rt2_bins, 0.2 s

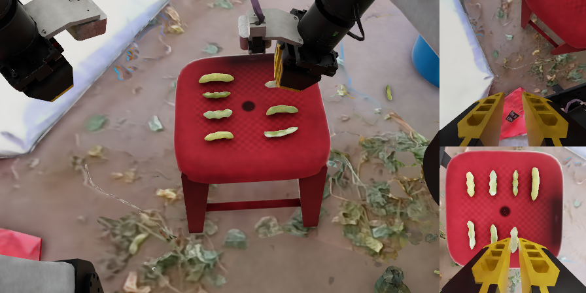R 376 41 262, -8 41 -91, 96 29 4, 11. L 244 328 338, 22 9 -97, -53 -82 -20, 27. Camera -24 7 687, 51 19 -84, 25 -97 -6

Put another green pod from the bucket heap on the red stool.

0 129 127 125 127 127 130 233 128 128 128 128 128 128 179
